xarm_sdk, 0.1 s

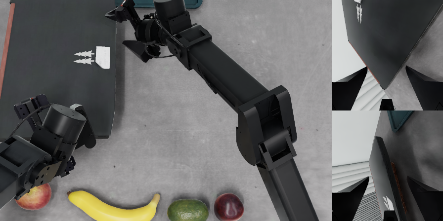R 566 95 95, 42 79 -45, -24 -38 -89, 88. L 303 237 112, 64 30 -71, -65 -29 -70, 88. Camera -3 -4 848, 42 -2 -91, -1 -100 1
right.set_servo_cartesian([565.9, 94.5, 94.8, -116.5, 1.7, -28.7])
right.set_gripper_position(850)
left.set_servo_cartesian([303.3, 236.6, 111.9, -135.4, 0.7, -65.6])
left.set_gripper_position(850)

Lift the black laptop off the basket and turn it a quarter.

right.set_servo_cartesian([571.8, 102.7, 94.8, -110.8, 0.8, -28.7])
right.set_gripper_position(780)
left.set_servo_cartesian([315.6, 242.3, 89.6, -130.4, 0.1, -65.5])
